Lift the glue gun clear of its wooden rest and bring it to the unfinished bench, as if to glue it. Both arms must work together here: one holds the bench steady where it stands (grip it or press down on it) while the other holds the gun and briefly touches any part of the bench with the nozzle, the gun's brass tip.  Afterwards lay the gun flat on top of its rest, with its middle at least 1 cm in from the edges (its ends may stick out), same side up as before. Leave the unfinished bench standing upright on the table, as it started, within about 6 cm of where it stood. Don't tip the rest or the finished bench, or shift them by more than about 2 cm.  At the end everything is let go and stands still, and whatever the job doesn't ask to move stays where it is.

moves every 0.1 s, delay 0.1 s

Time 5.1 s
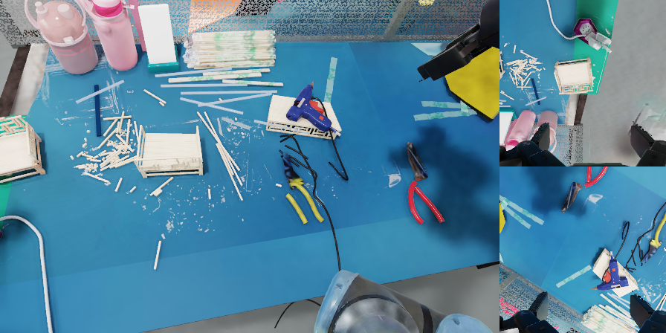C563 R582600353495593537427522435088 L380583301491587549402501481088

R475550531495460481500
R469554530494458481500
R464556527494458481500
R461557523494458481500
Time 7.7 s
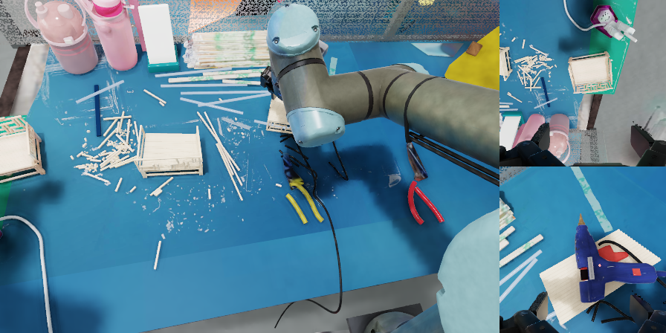C563 R538663371521594527580500440088 L395597321495589545401502484088

L565567547496504500500
L569574536495503500500
L576582527496503500500
L569576523495503500500
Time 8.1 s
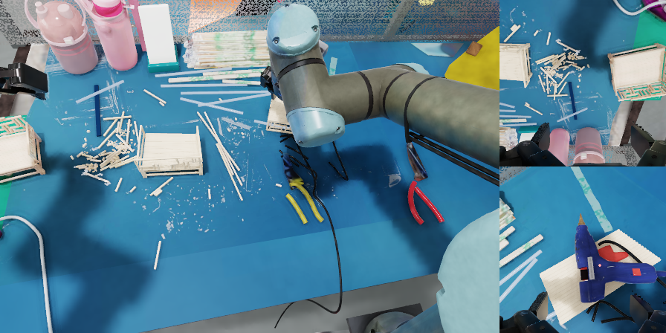C563 R538663371521594527580500440088 L422625340498592540401502489088

L560570510496503501500
L555567503497503501500
L566580499496504502500
L540550496498502501500
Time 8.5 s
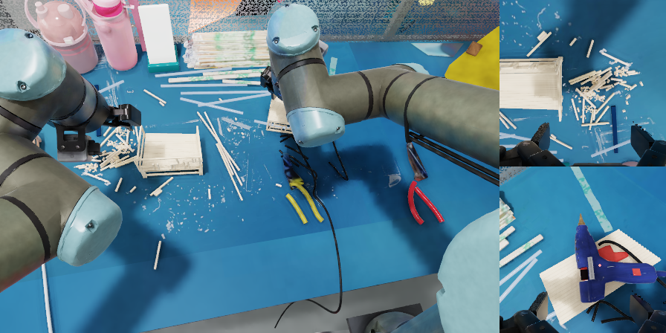C563 R538663371521594527580500440088 L446654344498594535400501493088

L517523497
L503506499
hold
hold
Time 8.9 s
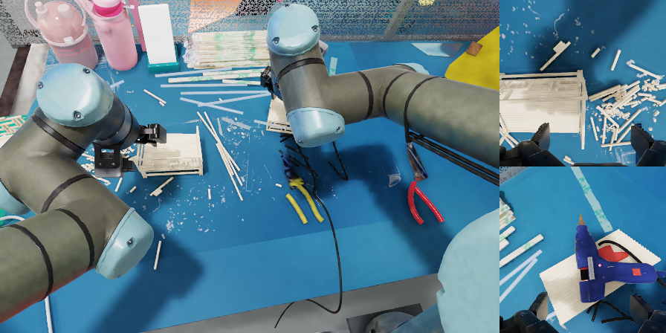C563 R538663371521594527580500440088 L453663344498594534400500494088

hold
R501504499500499500467 L501503502500500500460
R501508498500499500467 L502506504500500500460
R502509497500499500467 L503507505500501500460
R502509497500499500485 L503506506500501500470
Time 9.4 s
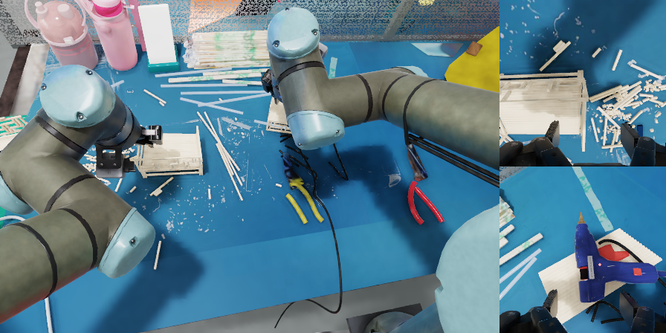C563 R538664371521594528581500441062 L453664344498594534400500494061

R502508498 L503505505500500500487
R501508498 L502505505500500500493
R501506499 L502503503
R501505499 L502504503
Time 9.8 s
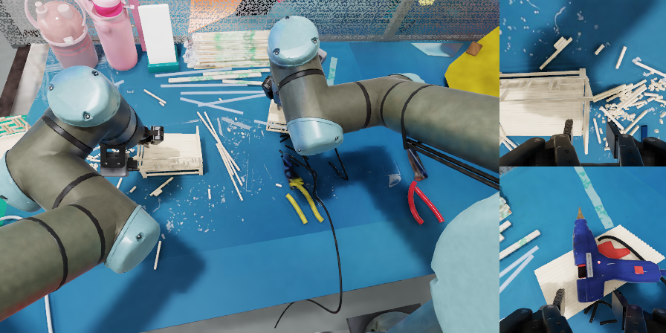C563 R539667370520594528581500442054 L454666346498594534400500495039

R502505500 L502504503
R502506500 L502504504
R502506499 L501503503
R501504499 L501502502
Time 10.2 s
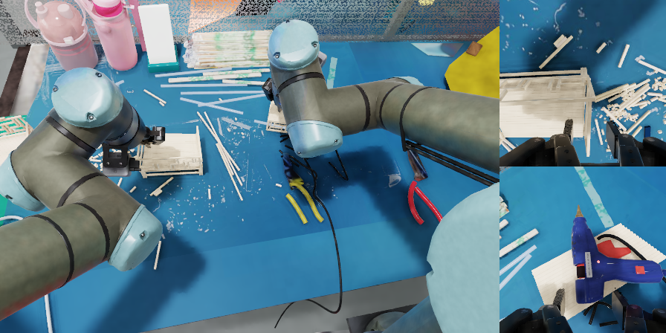C563 R539668370520594528581500442054 L454668346498594534400499495039

R501503500 L501502502
R501503501 L500503502
R501504501 L500503502
R501503500 L500502502
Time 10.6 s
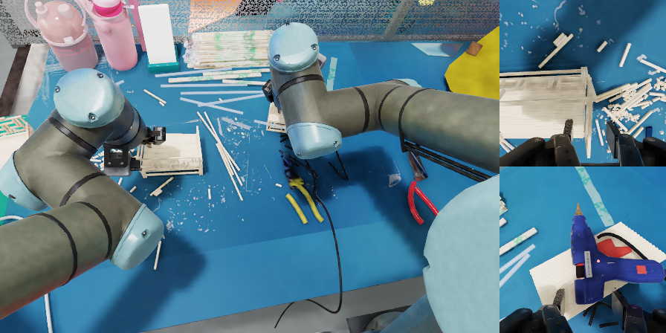C563 R540669370520594528581500442054 L454669347498594534400500495039

R501503500 L501502501
R501502500 L501502501
R501503500 L501502501
R500503500 L500502501
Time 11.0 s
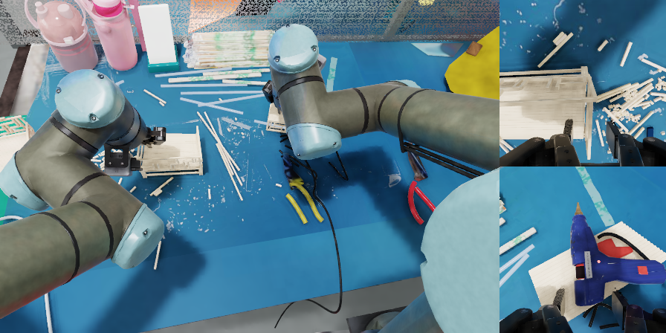C563 R540670370520594528581500442054 L455670347498594534400500495039

R501503500 L500503501
R501503501 L500503502
R501502501 L500503501
R500503500 L500502501
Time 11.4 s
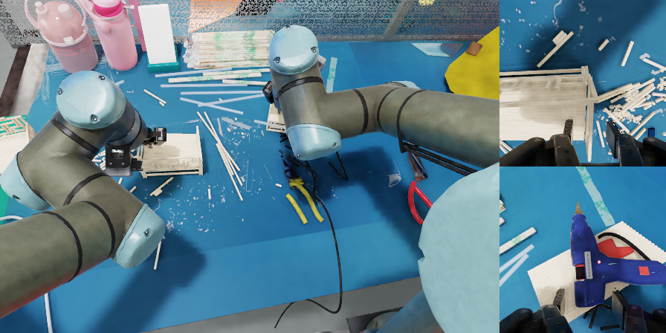C563 R540671371520594528581500442054 L454671348498594534400500495039

R500503500 L501501501
R501503500 L500502501
R501502500500499501493 L500501501500500500493
R501500500500499501493 L500501501500500500493
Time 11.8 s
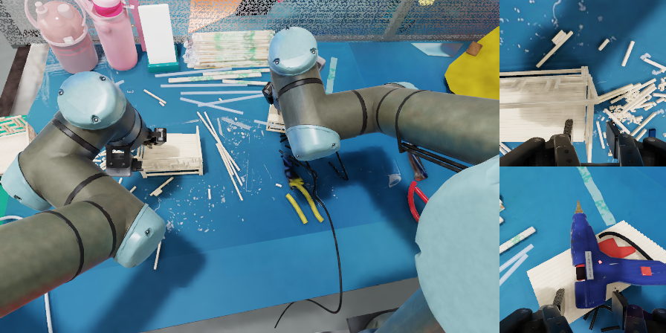C563 R540672371520594528581500442054 L454671348498594534400500495039

R500500500500500500460 L501500501500500500461
R500499500500500500460 L501500501500500500467
R500499500500500500460 L501499501500500500468
R500500500500500500466 L500500500500500500485
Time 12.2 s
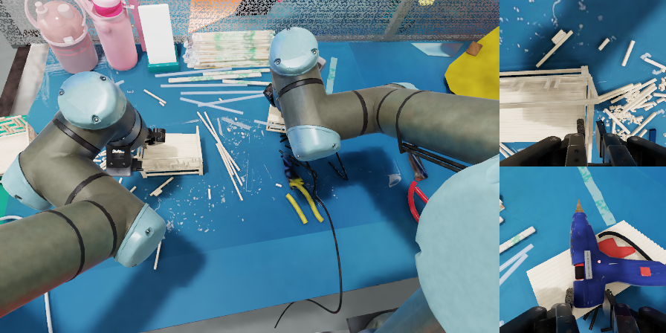C563 R540672371520594528582500442034 L455671348498594534400500495010

R500500500500500500466 L500500500500500500495
R500500500500500500466 L500500500500500500495
L500500500500500500495
hold
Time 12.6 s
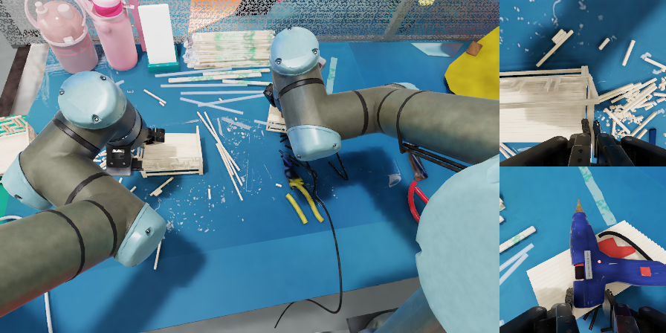C563 R540672371520594528582500442034 L455671348498594534400500495005

R500495500
R500490500
R500485500
R500484501
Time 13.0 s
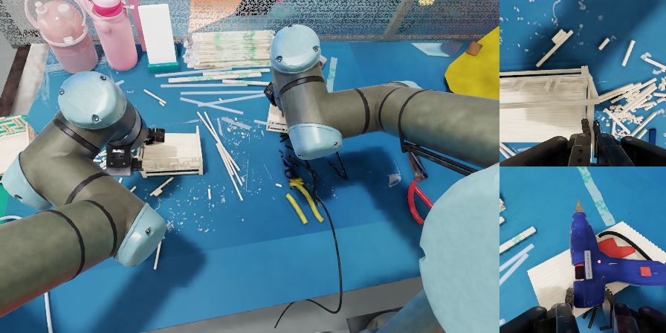C563 R540670371520594528582500442034 L455671348498594534400500495005

R500484501
R500484501
R500485501
R500485501
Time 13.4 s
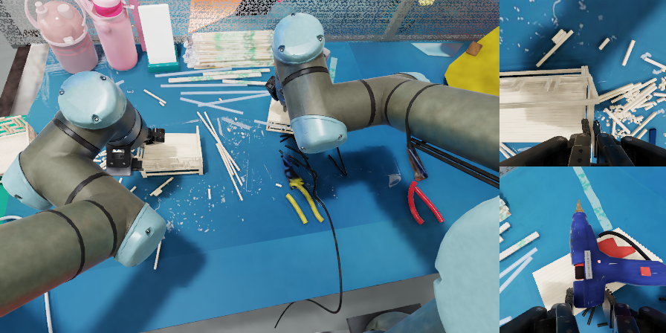C563 R540665371520594528582500442034 L455671348498594534400500495005

R500485501
R500484501
R500484501
R500485501
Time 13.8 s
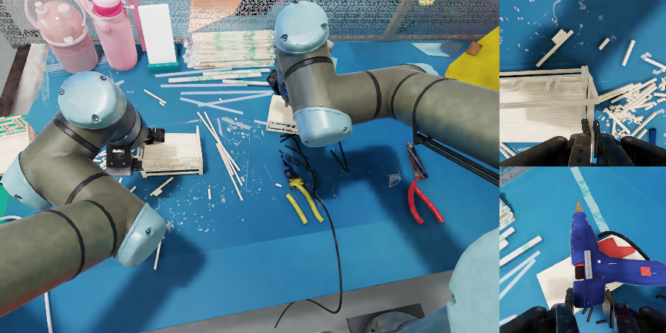C563 R540660371520594528582500442034 L455671348498594534400500495005

R500490501
R500495501
hold
hold
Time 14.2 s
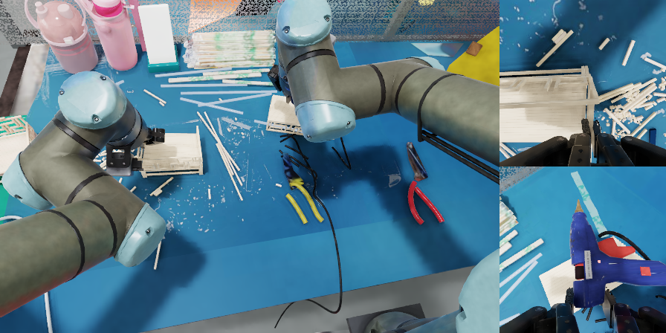C563 R540657371520594528582500442034 L455671348498594534400500495005

hold
R498499499499499500490
R495499497498495499490
R490499493496489498490
R485499488494483498490
R481499484491478497490
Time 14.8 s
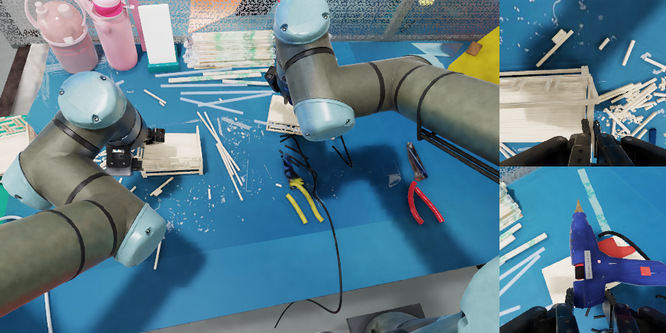C563 R538657369519595526586497449034 L455671348498594534400500495005

R477498481489474497490
R474498478488470497490
R473497475488468498490
R472496473488466498490
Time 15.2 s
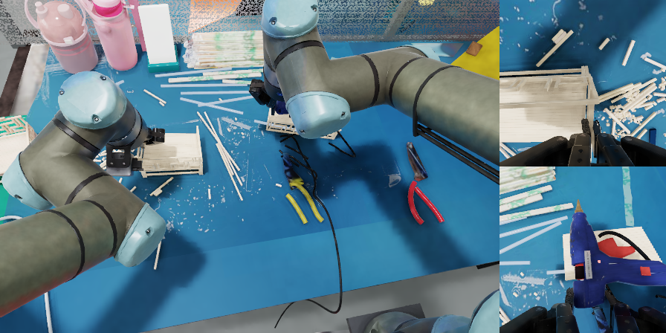C563 R530656362515597519598489481034 L455671348498594534400500495005

R472494471488465498490
R473494469488464499490
R475493468488464500490
R476493468488465500490
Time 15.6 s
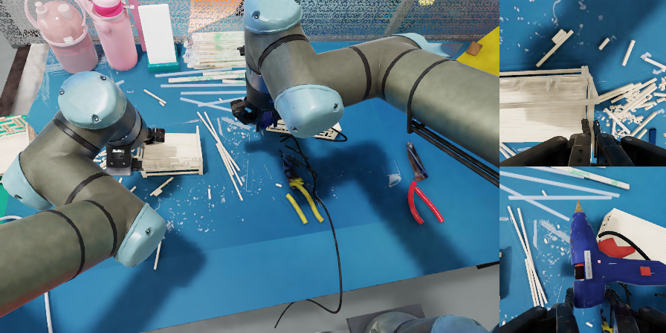C563 R520654352510599509596488526034 L455671348498594534400500495005

R478492470489468501490
R481493472490471501490
R484493475492475502490
R487494479493479501490
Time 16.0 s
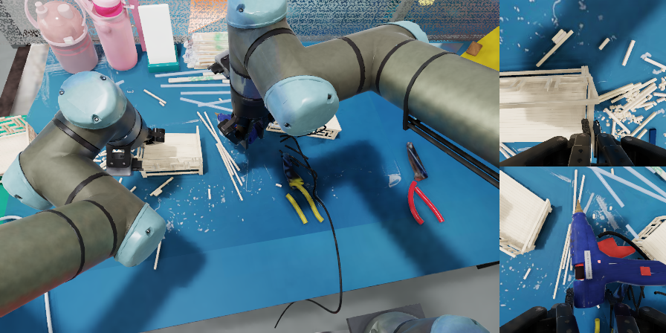C563 R513652341508600499578495562034 L455671348498594534400500495005

R490495484495484502490
R494497490497490501490
R497499495499496501490
R499501498
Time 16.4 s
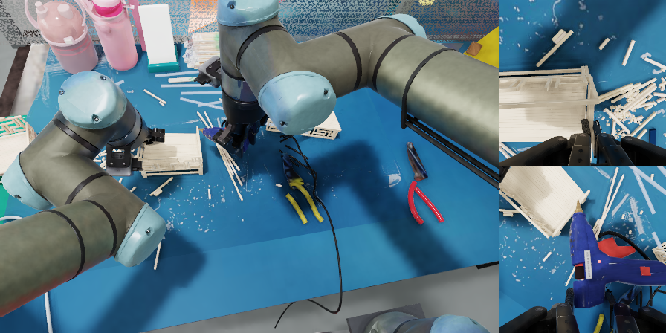C563 R510650336506600495565500576034 L455671348498594534400500495005

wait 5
R500504499
R500506498
R500508498
R499508499
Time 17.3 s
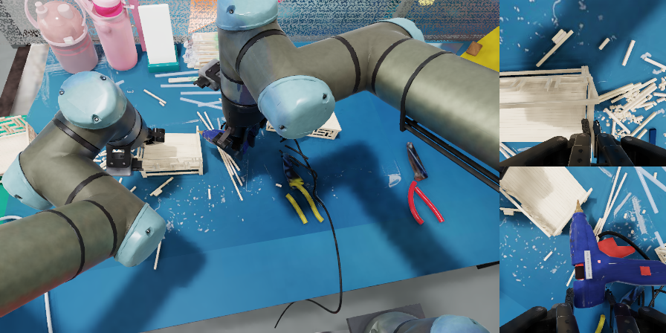C563 R510651335506600495565500576034 L455671348498594534400500495005

R499508499
R499507499500501500490
R500506499
R500505499
